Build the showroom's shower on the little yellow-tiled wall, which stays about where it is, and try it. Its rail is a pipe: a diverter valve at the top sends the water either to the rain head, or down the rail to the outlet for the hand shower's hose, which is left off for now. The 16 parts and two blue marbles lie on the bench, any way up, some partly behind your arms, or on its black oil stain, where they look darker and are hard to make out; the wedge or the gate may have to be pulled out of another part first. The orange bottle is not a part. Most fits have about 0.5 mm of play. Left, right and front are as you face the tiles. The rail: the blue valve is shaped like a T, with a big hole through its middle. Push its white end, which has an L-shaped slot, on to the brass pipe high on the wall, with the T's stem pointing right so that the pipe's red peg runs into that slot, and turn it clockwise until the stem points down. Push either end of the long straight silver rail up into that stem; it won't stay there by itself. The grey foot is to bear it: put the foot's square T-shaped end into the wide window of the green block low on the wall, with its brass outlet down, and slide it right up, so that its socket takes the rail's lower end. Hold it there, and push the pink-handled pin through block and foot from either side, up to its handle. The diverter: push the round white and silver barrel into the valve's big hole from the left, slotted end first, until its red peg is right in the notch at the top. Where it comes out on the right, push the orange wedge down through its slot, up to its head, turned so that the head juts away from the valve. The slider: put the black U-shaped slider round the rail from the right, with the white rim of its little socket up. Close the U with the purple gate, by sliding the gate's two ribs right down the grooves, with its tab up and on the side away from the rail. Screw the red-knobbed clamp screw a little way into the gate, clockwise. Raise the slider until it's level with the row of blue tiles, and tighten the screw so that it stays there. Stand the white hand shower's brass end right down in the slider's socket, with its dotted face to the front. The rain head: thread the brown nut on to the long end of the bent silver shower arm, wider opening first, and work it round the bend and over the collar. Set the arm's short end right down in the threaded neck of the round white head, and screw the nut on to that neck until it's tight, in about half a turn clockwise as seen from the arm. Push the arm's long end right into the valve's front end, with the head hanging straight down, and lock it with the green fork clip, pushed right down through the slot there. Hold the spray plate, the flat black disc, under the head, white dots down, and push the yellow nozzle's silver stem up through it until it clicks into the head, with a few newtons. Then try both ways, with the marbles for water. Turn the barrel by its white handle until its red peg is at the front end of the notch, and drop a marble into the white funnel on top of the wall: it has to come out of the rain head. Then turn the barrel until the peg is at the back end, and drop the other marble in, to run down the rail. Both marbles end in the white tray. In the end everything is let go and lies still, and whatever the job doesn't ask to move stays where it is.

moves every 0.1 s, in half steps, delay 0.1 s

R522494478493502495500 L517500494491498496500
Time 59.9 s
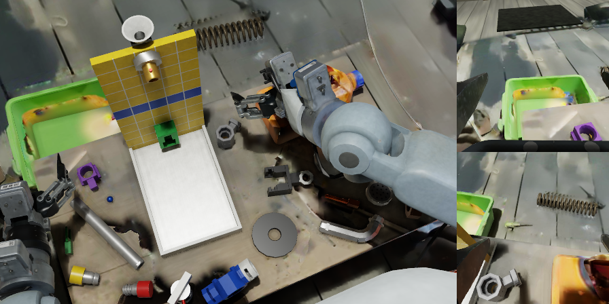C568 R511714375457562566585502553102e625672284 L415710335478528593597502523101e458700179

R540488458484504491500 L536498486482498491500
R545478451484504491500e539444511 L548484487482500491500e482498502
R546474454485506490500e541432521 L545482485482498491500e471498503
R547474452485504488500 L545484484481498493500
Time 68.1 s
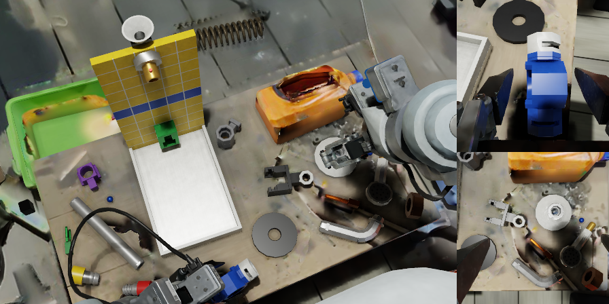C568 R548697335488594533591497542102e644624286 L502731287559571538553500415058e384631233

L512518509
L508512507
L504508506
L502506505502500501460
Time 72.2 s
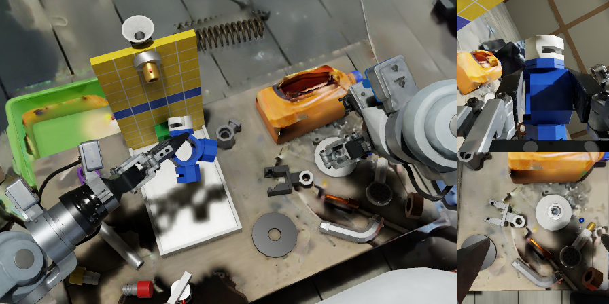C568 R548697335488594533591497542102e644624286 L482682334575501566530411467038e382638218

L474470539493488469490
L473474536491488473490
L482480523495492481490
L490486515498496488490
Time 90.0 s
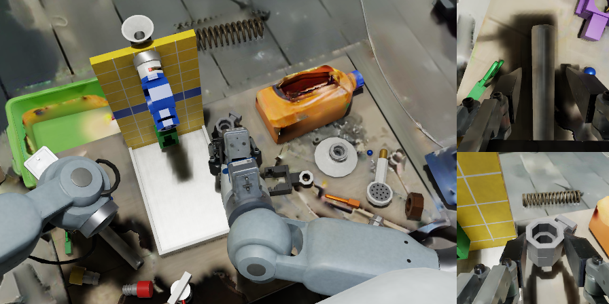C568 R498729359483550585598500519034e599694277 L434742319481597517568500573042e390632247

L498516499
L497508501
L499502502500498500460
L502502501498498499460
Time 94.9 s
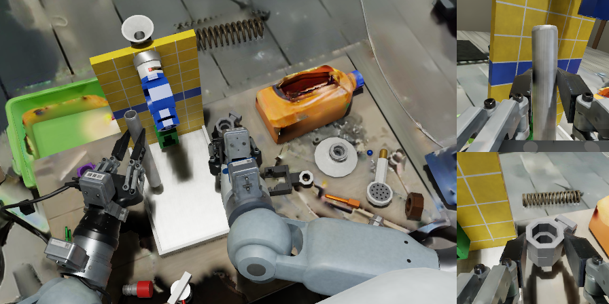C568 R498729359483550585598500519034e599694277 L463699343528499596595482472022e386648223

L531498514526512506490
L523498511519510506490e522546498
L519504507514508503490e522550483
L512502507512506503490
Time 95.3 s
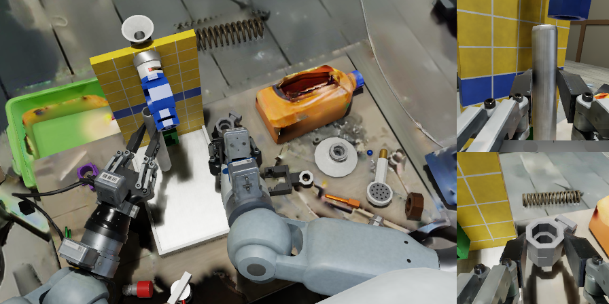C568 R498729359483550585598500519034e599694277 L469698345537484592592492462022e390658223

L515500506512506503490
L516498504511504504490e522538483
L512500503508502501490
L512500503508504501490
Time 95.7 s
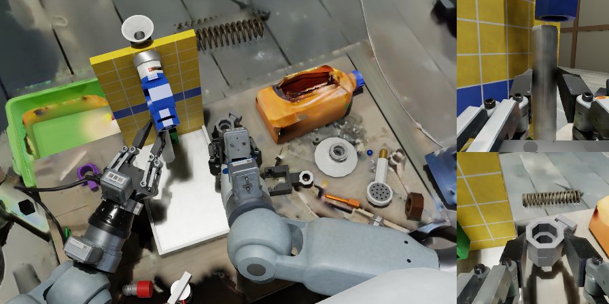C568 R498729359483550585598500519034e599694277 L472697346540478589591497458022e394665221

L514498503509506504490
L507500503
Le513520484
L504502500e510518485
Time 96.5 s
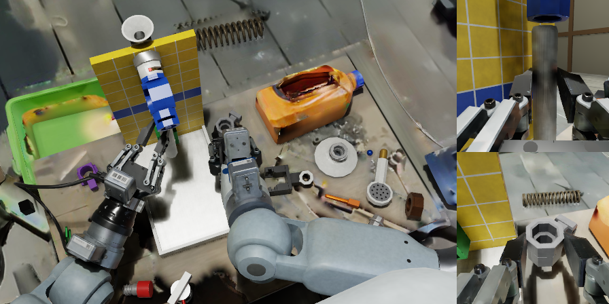C568 R498729359483550585598500519034e599694277 L474697347543475587590501456022e397671217

L504502500
L504502500
L504502500
L504502500
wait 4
L501494498
L501490498
L499488497e507512477
L496490499e511518472
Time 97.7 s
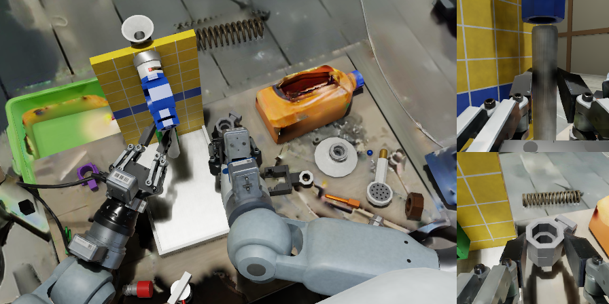C568 R498729359483550585598500519034e599694277 L475696347543475586589501455022e398671217

L496492499
L500492500
L500490500
L498490499e511516477
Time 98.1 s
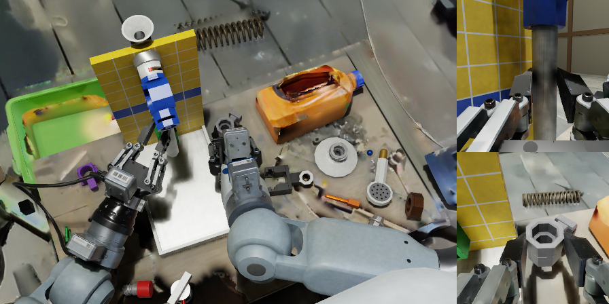C568 R498729359483550585598500519034e599694277 L474695347543475587590500456022e399674213

L498492499e516520472
L498494499
L503494499
L503494499
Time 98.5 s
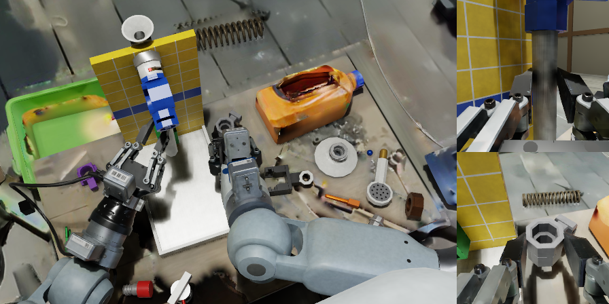C568 R498729359483550585598500519034e599694277 L474694347543475587590501456022e401676210

hold
hold
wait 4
L498494499
L500486500499502502490
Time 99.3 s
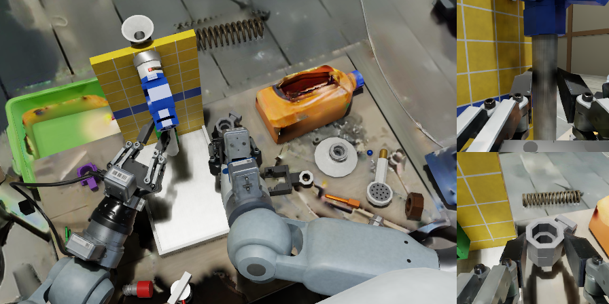C568 R498729359483550585598500519034e599695277 L474694346543475587590501456022e401676210

L500482500
L499480502e509510484
L502488501e516518481
L502492501
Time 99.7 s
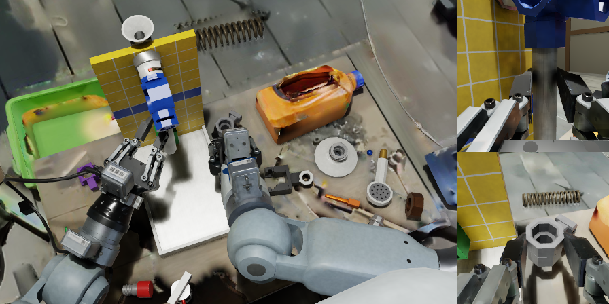C568 R498729359483550585598500519034e599695277 L474691347544476586589502455022e400675209

L502494501
L502496501
hold
hold
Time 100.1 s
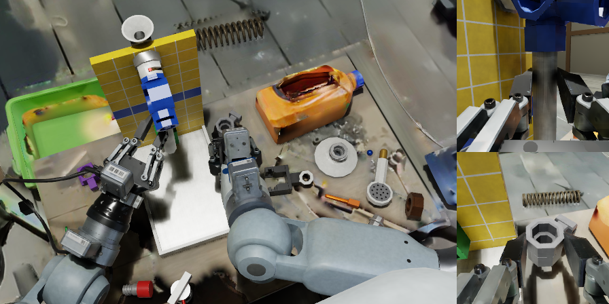C568 R498729359483550585598500519034e600694278 L474690347544476586589501455022e401676207

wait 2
R491488490496486499490
R483476478493470497490
R480472475494466498490
R474478473494466498490
R472490467493464497490
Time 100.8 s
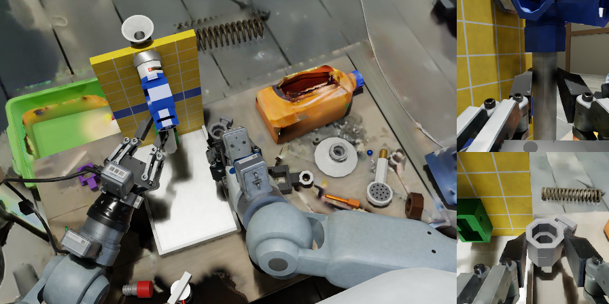C568 R494726354468554578592500539034e607689281 L474690347544476586589501455022e401676207

R473494466494464498490
R476500463496466499490
R478506459496466499490
R481510460497464501490
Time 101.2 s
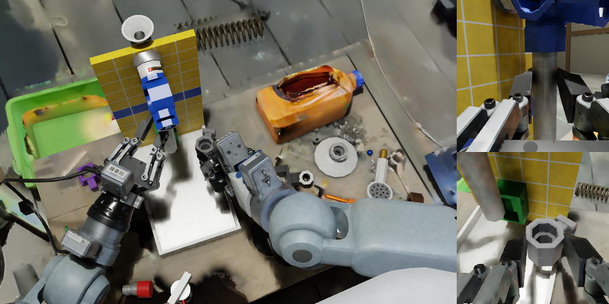C568 R488726346450558564579501561034e615681285 L474690347544476586589501455022e401676207

R482512465501464503490
R479516477504466501490
R475520486506468502490
R489514500504482501490
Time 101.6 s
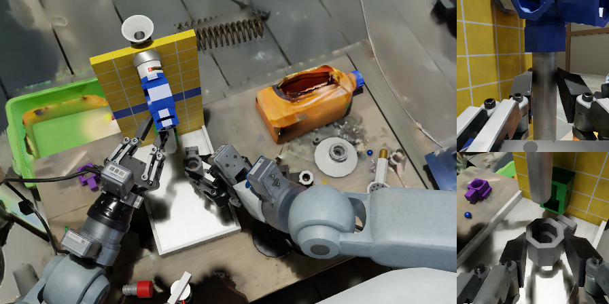C568 R482728338433556549560503580034e621673289 L474690347544476586589501455022e401676207

R491514507502488501490
R481510510504488501490
R483510515506490502490
R486508509504490501490
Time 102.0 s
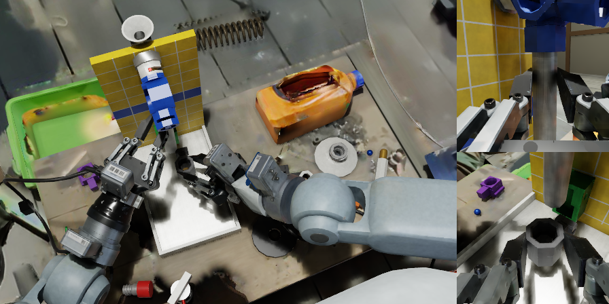C568 R478729339427553543551502586034e621672291 L474690347544476586589501455022e401676207

R491508507502494501490
R490506509504496501490
R488506508504494501490
R489506511
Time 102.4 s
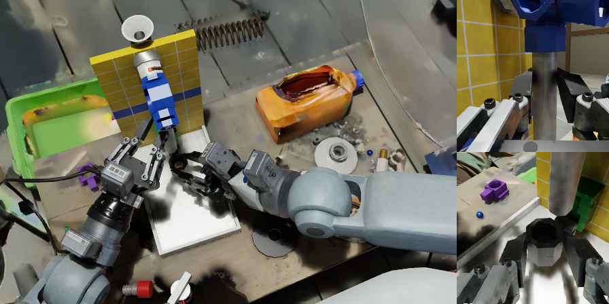C568 R475730340424551540547500588034e620672293 L474690347544476586589501455022e401676207

R493504512502496501490
R496504505
R502504505
R501504503
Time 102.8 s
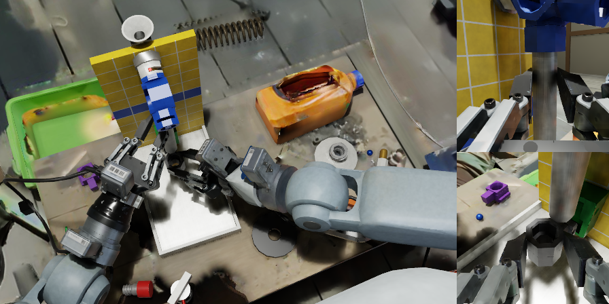C568 R474730341423550538545500590034e619672294 L474690347544476586589501455022e401676207

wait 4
R500500504
R499500508
R498500510
R499500508
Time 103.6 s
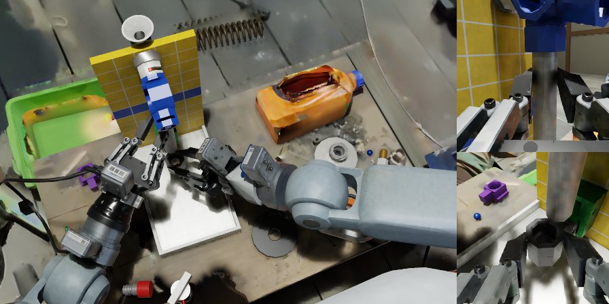C568 R474731342423550538544500590034e618672294 L474690347544476586589501455022e401676207

R499498508
R501498509
R499498508
R498500510
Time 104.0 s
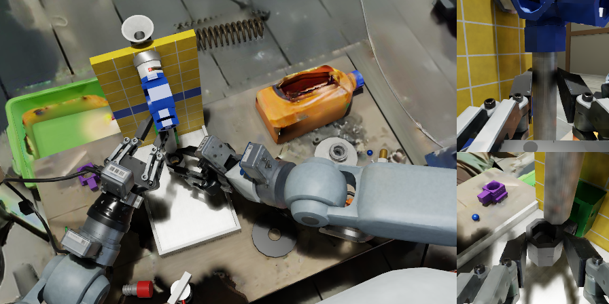C568 R473731343423551538544500590034e618672294 L474690347544476586589501455022e401676207

R499498508
R501498509
R503496510
R503496510
R503496510
R503496510
R503496510
R503496510
R501498509
R501498509
R503498510
R501498509
R501498509
R506496507
R509496504
R507496505
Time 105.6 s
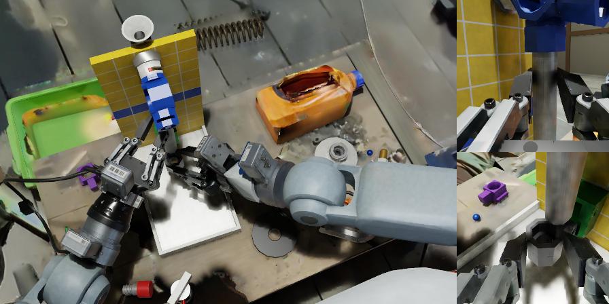C568 R473731343422551538544500590034e618672295 L474690347544476586589501455022e401676207

R502496505
R504500501
R504500501
R504500501
R504502501
hold
R502502501
R501500503
R499500502
R501498503
R501498503
R503498503
R505498504
R503498503
R502498505
R500500506
R499500508
R497502507
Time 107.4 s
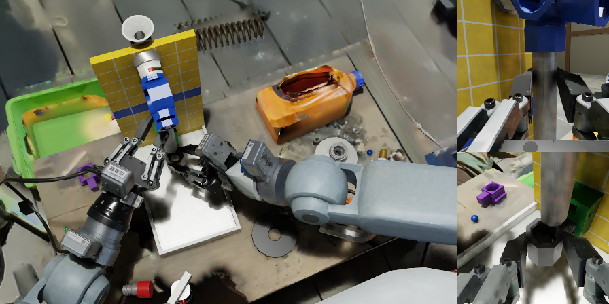C568 R473731343422551538544500590034e618672295 L474690347544475586589501455022e401676207

R498502506
hold
hold
hold
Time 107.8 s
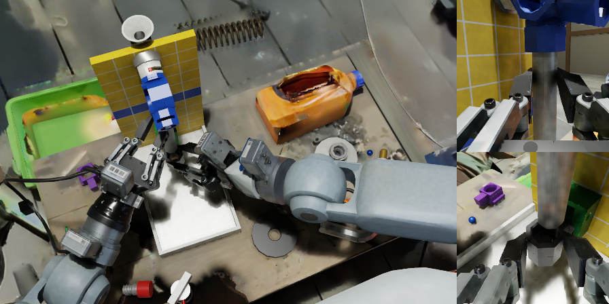C568 R473731344423550538544500590034e618672295 L474690347544475586589501455022e401676207

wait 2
R498500506
R496500511
R496500509
R498500506
R499502504
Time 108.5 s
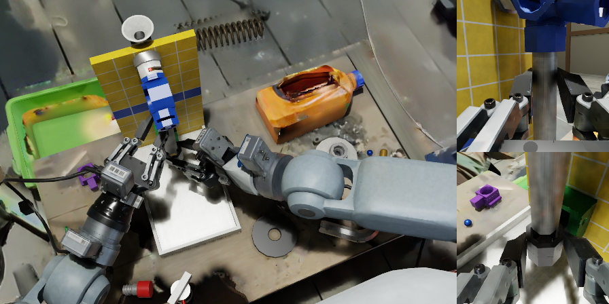C568 R472731346423550539544500590034e617672295 L474690347544475586589501455022e401676207

hold
hold
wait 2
R499494502501502503490
R499490502
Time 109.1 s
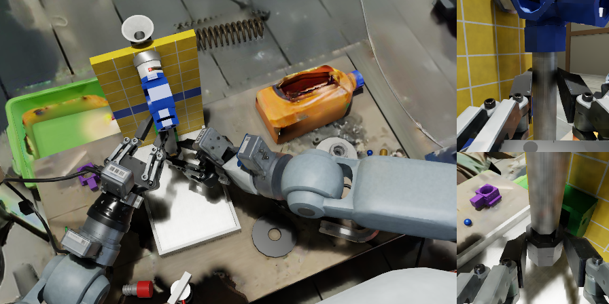C568 R472731346423550538544500590034e617673296 L474690347544475586589501455022e401676207

R499488502
R499486502
R499484502
R497484501
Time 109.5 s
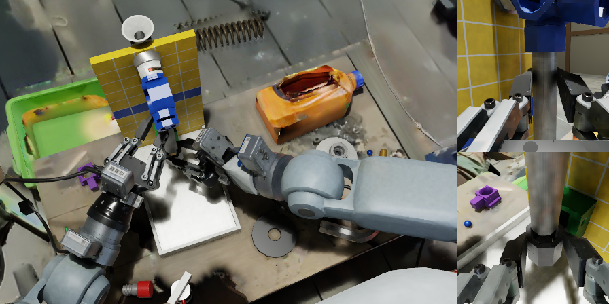C568 R472730346423550539545500589034e617673295 L474690347544475586589501455022e401676207

R499484502
R499484502
R499486502
R499490502
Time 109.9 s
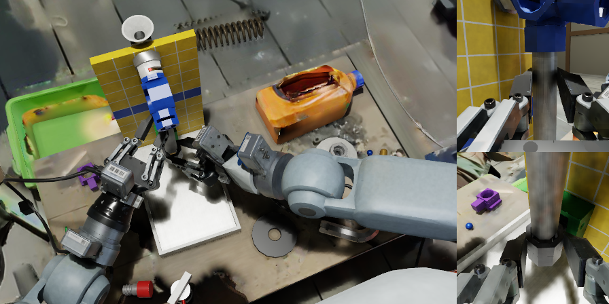C568 R472729346423550539545500589034e617672295 L474690347544475586589501455022e401676207

R499492502
R499492502
R499492502
R499494502
hold
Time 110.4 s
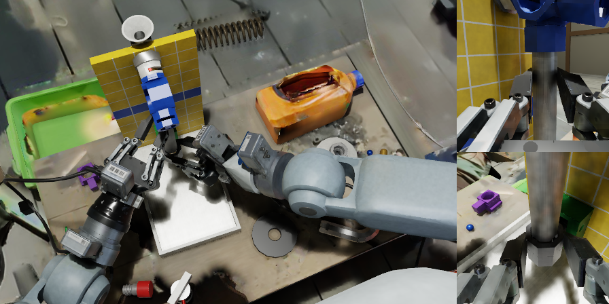C568 R472728346422550539545500589034e617672296 L474690347544475586589501455022e401676207

hold
hold
hold
R499500502
R499498502
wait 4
R501498503
R499498504
R499498504
R497498503
R497498503
R497496501
R496496499
R498496499
hold
R499498502
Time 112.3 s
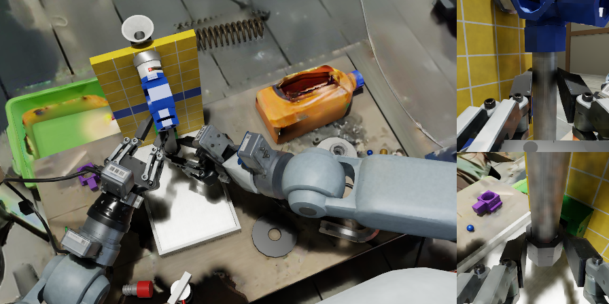C568 R472728346423550539545500589034e617672296 L474690347544475586589501455022e401676207

R499496504
R499494502
R500492500
R500492500
R499496502
hold
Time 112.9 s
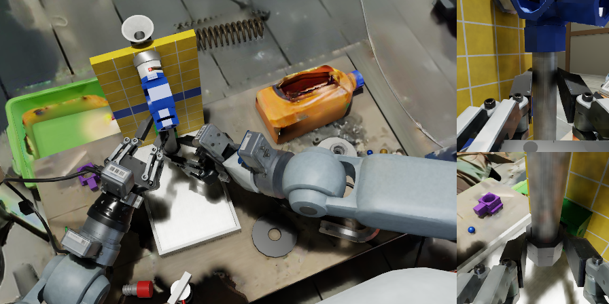C568 R472727346422550539545500589034e618672296 L474690347544475586589501455022e401676207

hold
R500494500
R500490500
R499488502
R499490502
R500494500
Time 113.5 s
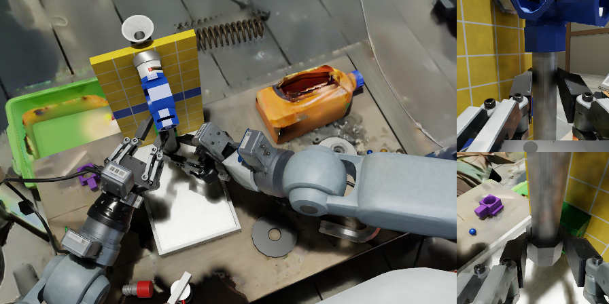C568 R472725346422550539545500589034e618671296 L474690347544475586589501455022e401676207

hold
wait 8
L500500500500500500514
L500500500500500500513
L500500500500500500511
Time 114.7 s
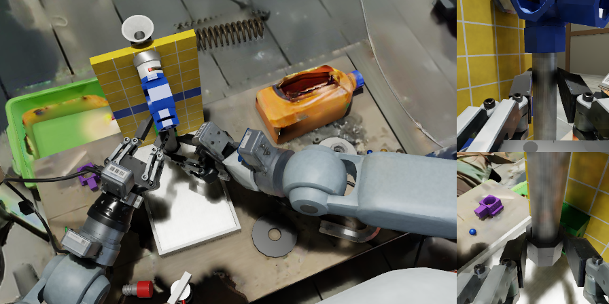C568 R472725346423550539545500589034e618671296 L474690347544475586589501455026e401676207

hold
hold
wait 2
L492508477
L481514456
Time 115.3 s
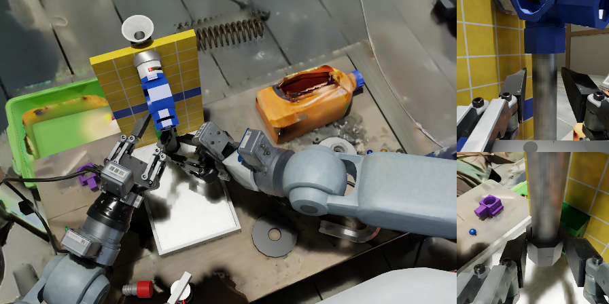C568 R472725346423550539545500589034e618671296 L474690346544475586589501455033e401676206

L476526447493504506500
L482530448489508511500e487474447
L487532452486512518500e484468448
L488538454483514521500
